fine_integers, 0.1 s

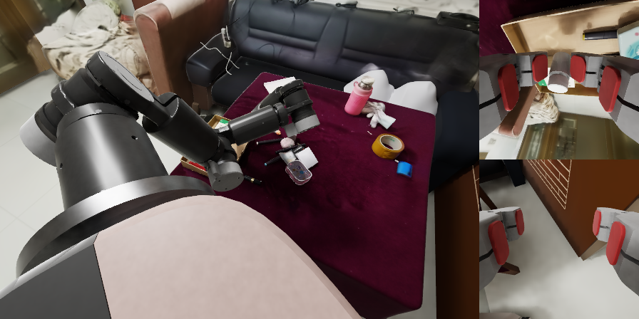R 538 -417 40, 75 -1 -66, -1 -100 1, 106. L 387 645 89, -6 56 -83, -93 -34 -16, 24. Base. Head 58 52. Camera 42 66 776, 33 52 -79, 85 -53 0
53803,-41716,4047,28523,-102,12877,10600,38701,64474,8930,-21961,14655,5198,2437,0,0,0,10129,9054

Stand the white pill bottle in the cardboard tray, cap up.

53814,-41717,4058,28502,-106,12877,10600,37499,65649,8336,-19671,16009,7097,2384,0,0,-5,10111,9056
